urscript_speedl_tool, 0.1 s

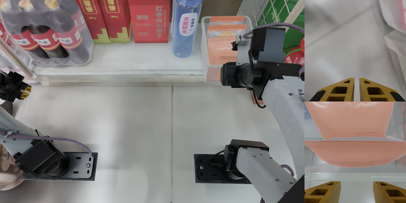R 225 548 346, 1 83 56, 100 0 -1, 35. L -503 708 383, 13 97 21, 47 -25 85, 4. Camera 783, -3 90 43, 100 3 0

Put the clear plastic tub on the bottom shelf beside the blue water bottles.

speedl(in_tool([0.059, 0.002, 0.062, 0.00, 0.00, 0.00]), a=5) # right
rq_move(157) # right
speedl(in_tool([0.000, 0.000, 0.000, 0.00, 0.00, 0.00]), a=5) # left
rq_move(245) # left
